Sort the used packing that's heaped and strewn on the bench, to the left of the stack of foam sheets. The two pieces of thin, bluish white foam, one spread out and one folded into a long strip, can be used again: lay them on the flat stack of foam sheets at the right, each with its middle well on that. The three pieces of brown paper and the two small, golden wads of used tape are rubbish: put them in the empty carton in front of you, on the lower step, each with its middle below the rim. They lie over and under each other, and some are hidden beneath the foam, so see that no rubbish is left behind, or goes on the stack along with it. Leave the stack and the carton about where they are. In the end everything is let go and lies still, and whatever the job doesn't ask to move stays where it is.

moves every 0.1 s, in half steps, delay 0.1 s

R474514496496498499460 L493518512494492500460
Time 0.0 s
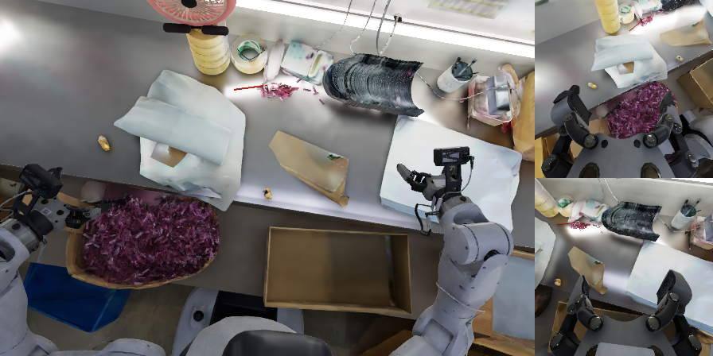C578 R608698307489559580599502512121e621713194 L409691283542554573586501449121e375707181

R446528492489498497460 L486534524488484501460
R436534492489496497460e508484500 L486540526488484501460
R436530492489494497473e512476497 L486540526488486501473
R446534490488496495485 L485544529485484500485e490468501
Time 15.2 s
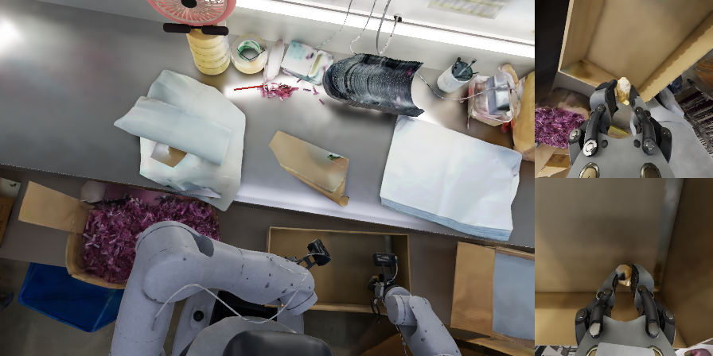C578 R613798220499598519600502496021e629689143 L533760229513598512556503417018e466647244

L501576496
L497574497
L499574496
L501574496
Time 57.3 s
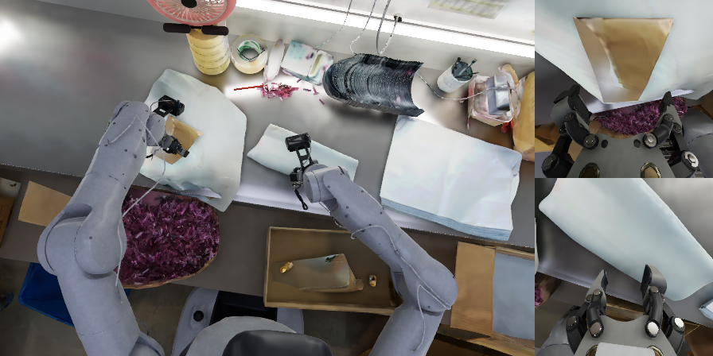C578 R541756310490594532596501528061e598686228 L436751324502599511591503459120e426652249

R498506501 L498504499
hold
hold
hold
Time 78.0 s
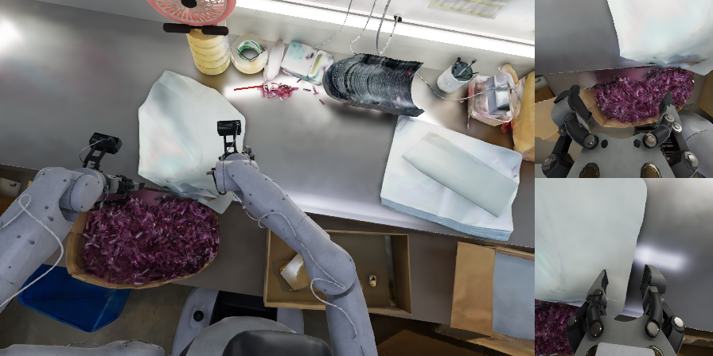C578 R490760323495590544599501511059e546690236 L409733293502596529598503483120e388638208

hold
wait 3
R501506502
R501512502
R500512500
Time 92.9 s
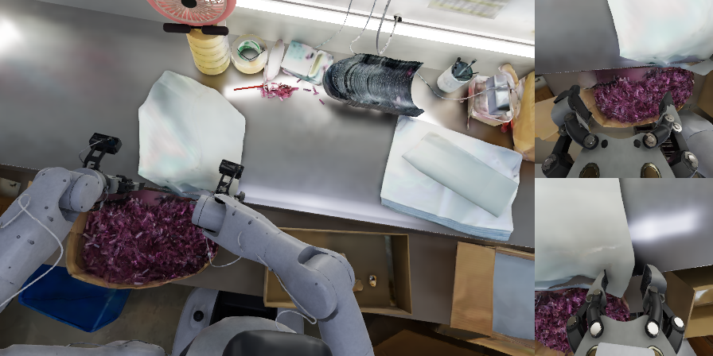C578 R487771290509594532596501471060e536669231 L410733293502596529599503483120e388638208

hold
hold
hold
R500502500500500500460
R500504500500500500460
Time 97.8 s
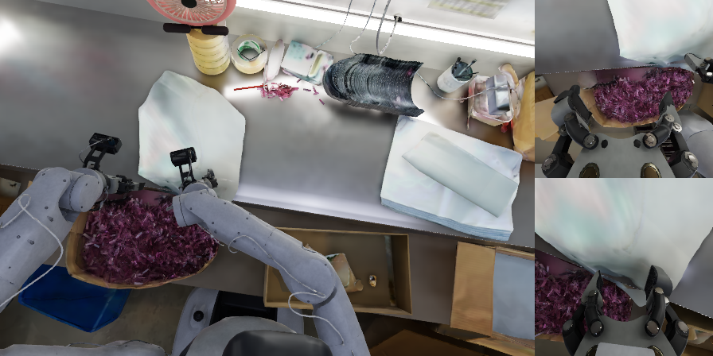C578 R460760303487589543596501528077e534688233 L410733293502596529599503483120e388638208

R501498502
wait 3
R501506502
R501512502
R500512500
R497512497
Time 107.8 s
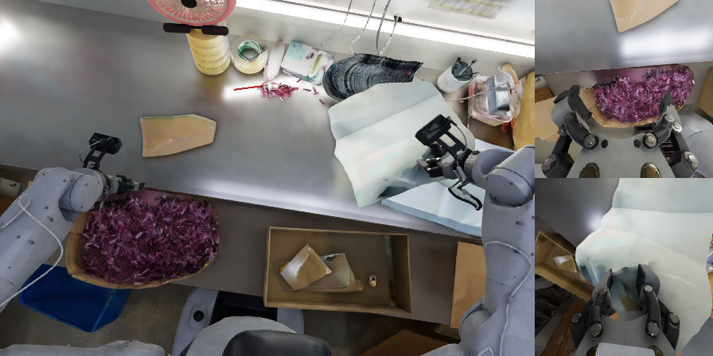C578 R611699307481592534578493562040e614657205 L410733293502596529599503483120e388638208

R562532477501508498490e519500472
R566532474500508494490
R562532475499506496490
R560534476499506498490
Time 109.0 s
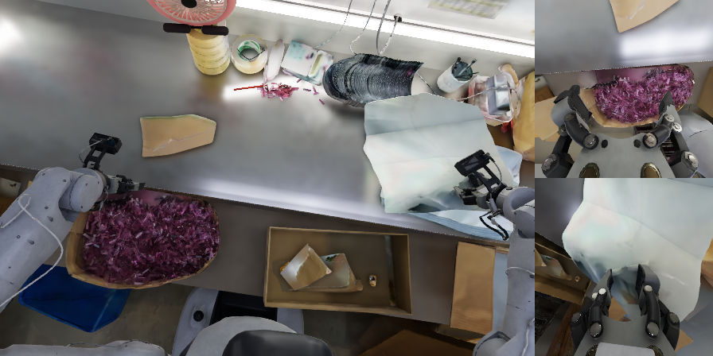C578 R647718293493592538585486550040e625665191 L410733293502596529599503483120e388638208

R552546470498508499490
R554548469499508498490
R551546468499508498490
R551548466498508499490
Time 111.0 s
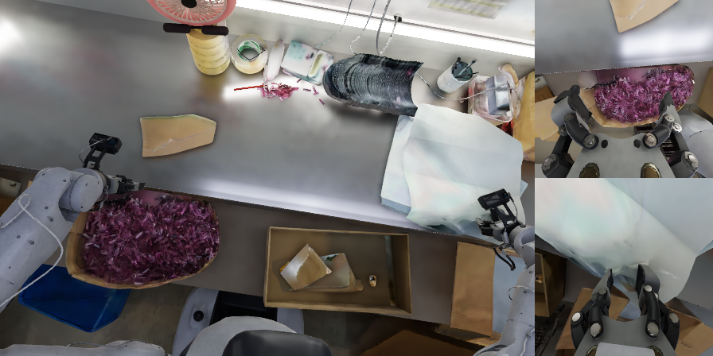C578 R682747273504592538592481535040e631677183 L410733293502596529599503483120e388638208

R507510494
R505506495
R501504496
R499504498
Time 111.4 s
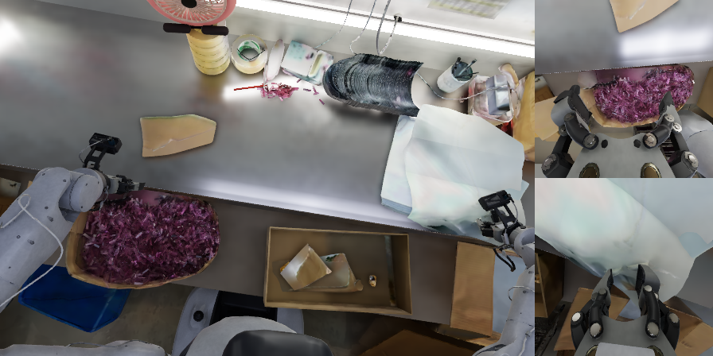C578 R683748272505593538592481534040e631677183 L410733293502596529599503483120e388638208

R499504498
R501504498
hold
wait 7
R500500500500500500530
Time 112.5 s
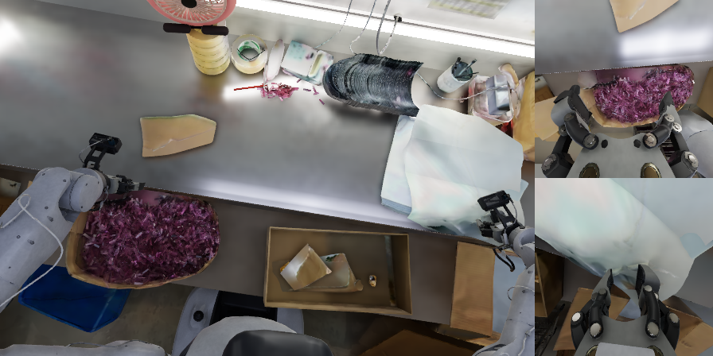C578 R683748272505593537592481534040e631677183 L410733293502596529599503483120e388638208

R500500500500500500530
R500500500500500500526
R500500500500500500508
hold
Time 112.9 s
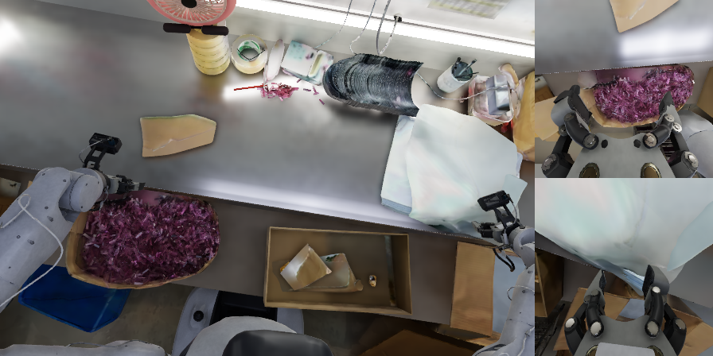C578 R683748272505593537592481534068e631677183 L410733293502596529599503483120e388638208

hold
hold
hold
hold
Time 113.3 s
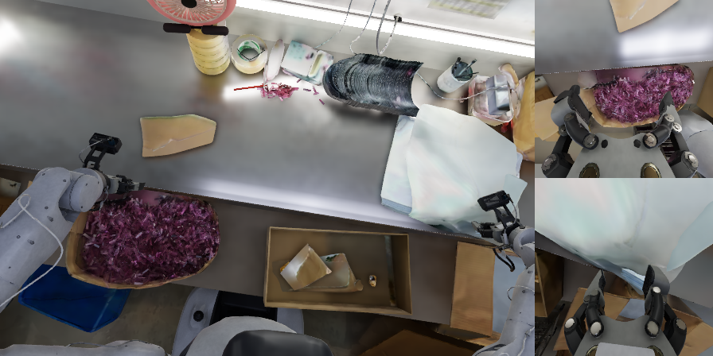C578 R683748272505593537592481534069e631677183 L410733293502596529599503483120e388638208

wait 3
R498470499500500500540 L513490519502494499460
R497440495500500500540 L529480540502488499460
R496420499504500501539 L536474548502488499460
R499446502504500501520 L522484529502492499461
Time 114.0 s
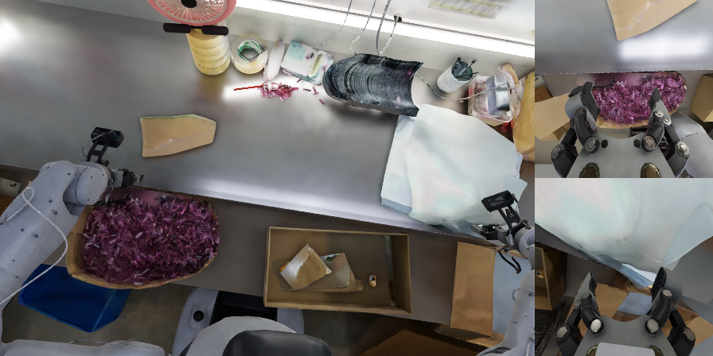C578 R683742271505593535592482535106e631676181 L413731298501596530599502489083e390638211

R494448500505506503509 L525498531502492501473
R490436492503510503500 L534506543502488501487
R486420495507508502500 L541508553502486501500
R481422493507514504500 L538520550502486501500
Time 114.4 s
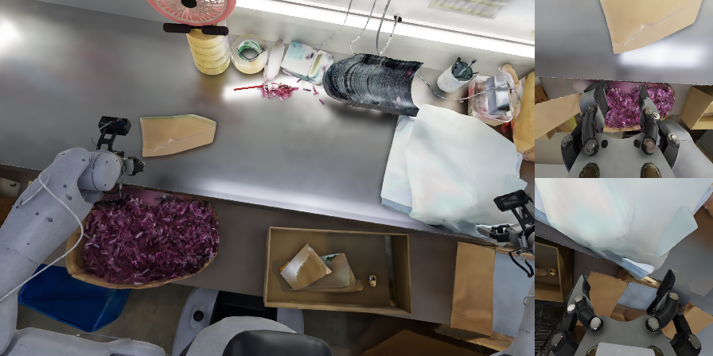C578 R681731269506593536594482530120e631673178 L419730306499595531600502498051e395637219

R478424489508520506500 L538532548502488501500
R477424490508520506500 L536538542500488500500
R477434492508518506500 L534542543502488499500
R479444491508514506500 L535548545502486501500
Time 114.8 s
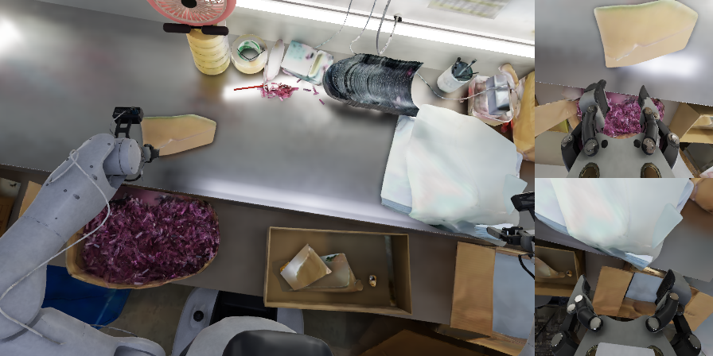C578 R678717267508592538598485516120e632672173 L426736316496594533600502508051e402640230

R481456493505510505500 L531548537501488502500
R486464495505508503500 L530552534502490501500e524540543
R489472497504508501500 L525554533502488499500e519544540
R493478496502506501500 L526552526501488498500
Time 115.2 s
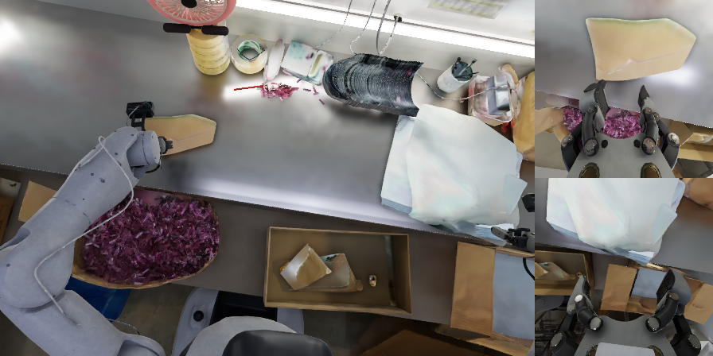C578 R675709265509591540599487508120e632672170 L432745324492594534598502517051e408646239

R495486497 L517532516502492499500
R496490499 L513528511501494502500
R496492501502502501500 L512526513
R496492501 L511528511500496500500
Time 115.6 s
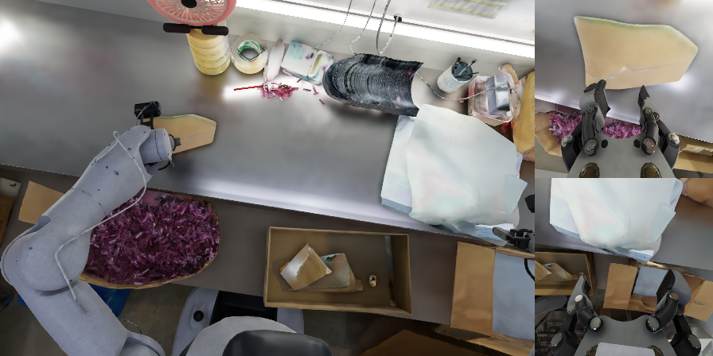C578 R674707264509591540599488506120e632672169 L435752327490593534597502523051e411651244

R498494499 L509522510502494499500
R498494499e498486494 L506518509
R498494501e497484495 L508514506
R502494499 L506512507500498500500
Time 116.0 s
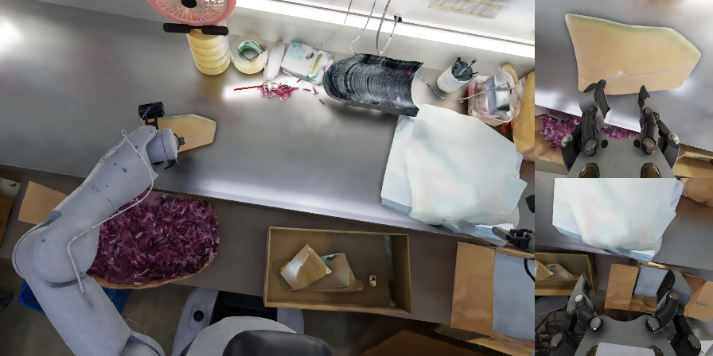C578 R674707264508591541599488505120e632672169 L436756329489593534596502526051e413655246

R500494500 L506510507
L505510505500498500500
L505510505
R499498498 L505510505500498500500
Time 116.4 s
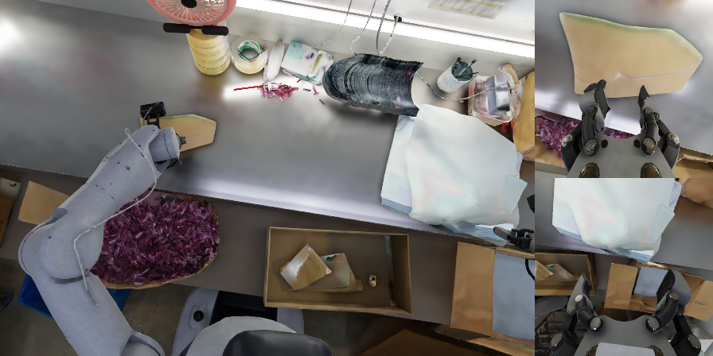C578 R674706264509591541599488505120e631670168 L437758330489593534596502528051e414656247

Re497484497 L503506505
Re497486497
R502496499
hold
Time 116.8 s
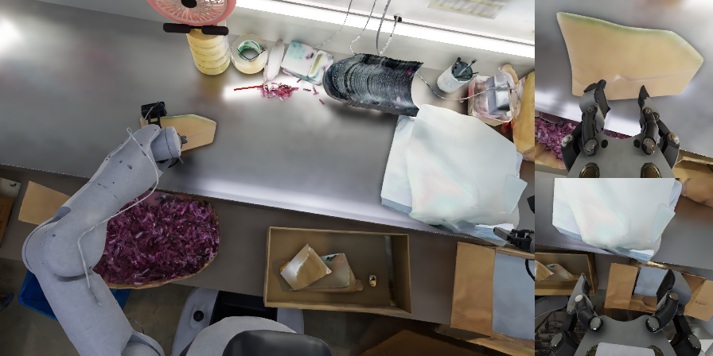C578 R674706264509591541599488505120e631669168 L437759331488593534596502528051e415657248

hold
hold
hold
hold
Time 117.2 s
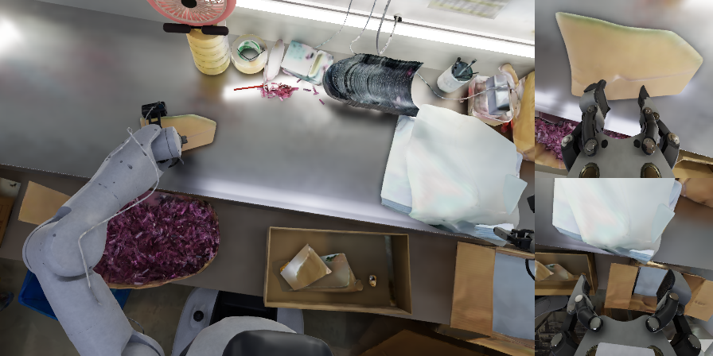C578 R674706264509591541599488505120e631669168 L438759331488593534596502528051e415657248

hold
hold
L497502497
L495506495
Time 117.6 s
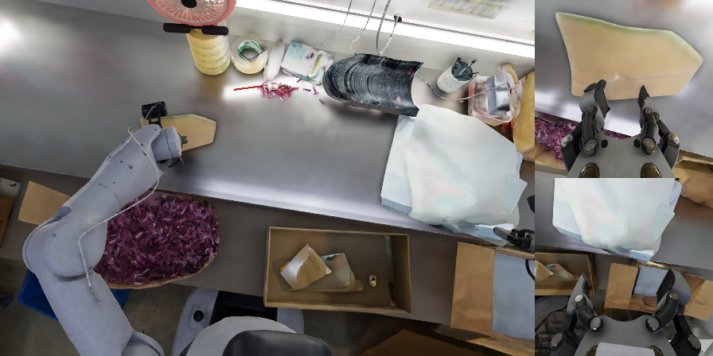C578 R674706264509591541599488505120e631669168 L438759331488593534596502528051e415657248

L495508495
L493508496
L492508494
L490510494
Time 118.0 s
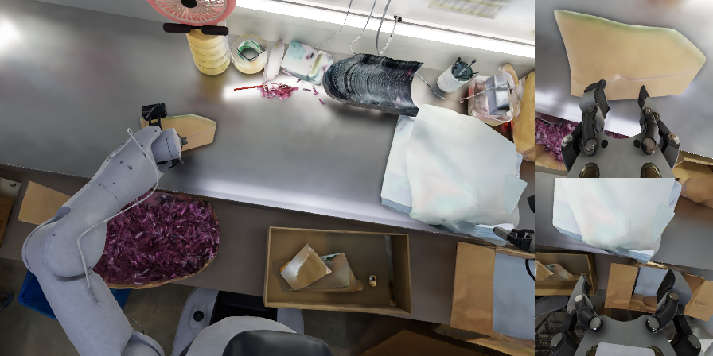C578 R674706264509591541599488505120e631669168 L437760330488593534596502528051e415658248

L493510496
L493510496
L495510495
L495512497
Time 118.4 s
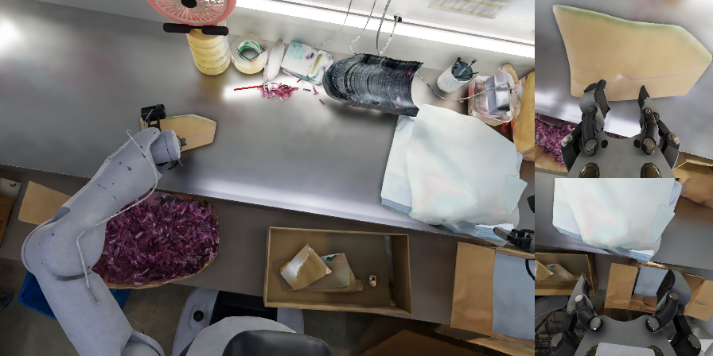C578 R674706264509591541599488505120e631669168 L436762329488593534596502528051e414658248

L495512497
L495510497
L496510499
L496512499
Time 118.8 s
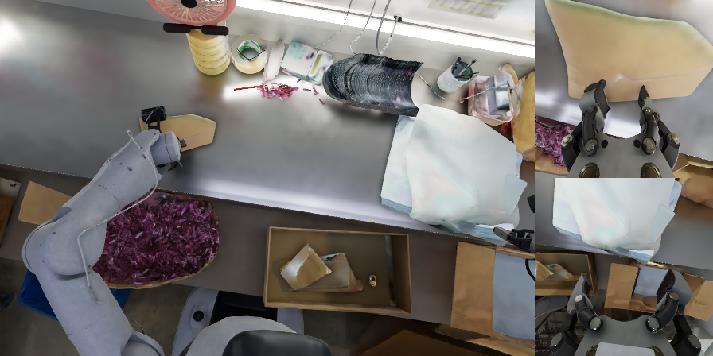C578 R674706264509591541599488505120e631669168 L436764329488593534596502528051e414659248

L498512499
L498508501
L498508501
L499512498
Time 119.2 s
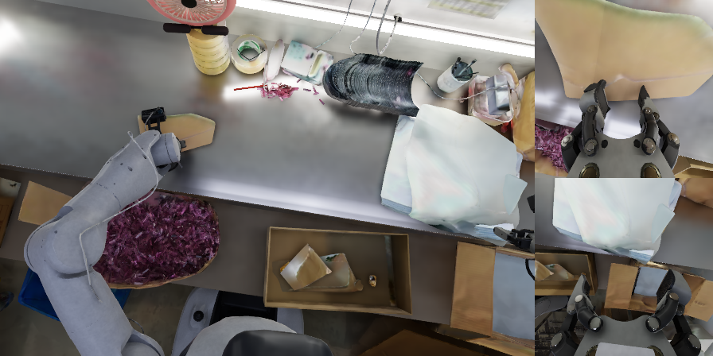C578 R674706264509591541599488505120e631669168 L436766329488593534596502528051e414660249

L500500500
L500500500
hold
hold
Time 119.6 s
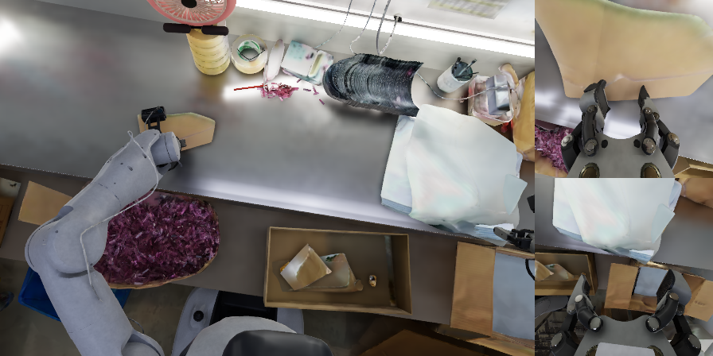C578 R674706264509591541599488505120e631669168 L436766330488593534596502529051e414660249

hold
hold
hold
L499502498502500499460
L499502498502500499460
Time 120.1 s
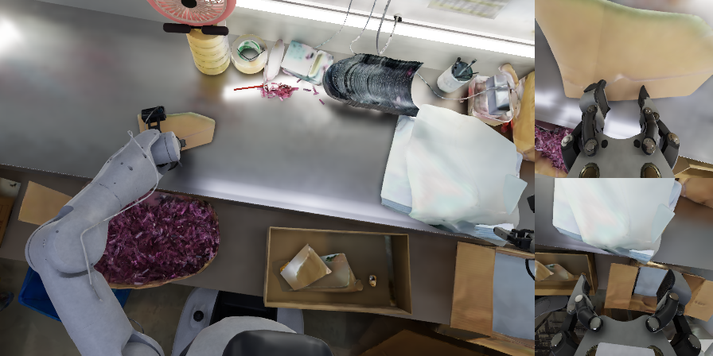C578 R674706264509591541599488505120e631669168 L436766330488593535596501528045e414660249

L501502496500500500462
L501502498498500501480
L498500501500500500493
L498500501500500500493
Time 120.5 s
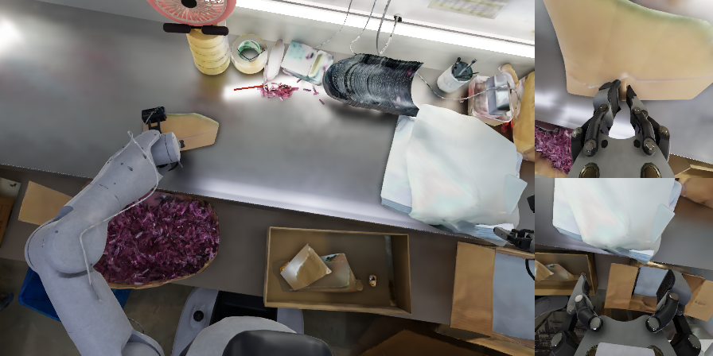C578 R674706264509591541599488505120e631669168 L436766330488593535596501528009e414660249

L498500501500500500493
hold
hold
hold
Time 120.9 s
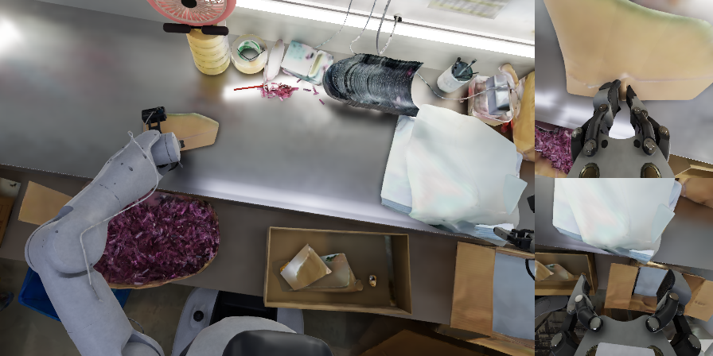C578 R674706264509591541599488505120e631669168 L436766330488593535596501528008e414660249

hold
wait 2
L515456488498504499493
L529412476495508495493
L549390473496512493493
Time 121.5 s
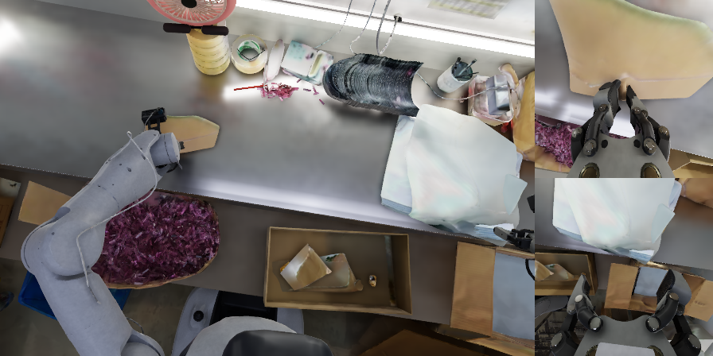C578 R674706264509591541599488505120e631669168 L437762327490594532596501526008e413657247

L555396465494512493493
L557424458494510493493
L554446463497508495493
L554460461497508495493
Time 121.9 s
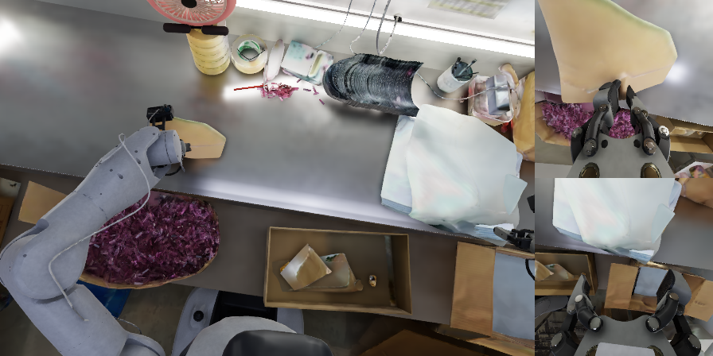C578 R674706264509591541599488505120e631669168 L447744319496596528598498519008e412646241

L556468460497508495493
L559476457497508495493
L559482457495508495493
L561488457497508497493
